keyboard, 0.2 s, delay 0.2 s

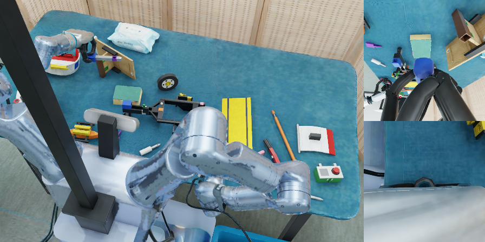R 87 1034 601, -48 87 13, 27 1 96, 27, tips -7 97 114, -25 119 141, -25 80 84, -39 82 69, -57 80 62. L -304 883 921, 51 85 -9, 12 3 99, 23, tips 25 94 113, 55 113 138, 46 80 85, 53 84 62, 67 80 48. Camera 1058, 1 80 59, 100 -1 0

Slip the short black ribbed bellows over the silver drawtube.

R> r2 s1 x27 L> x23
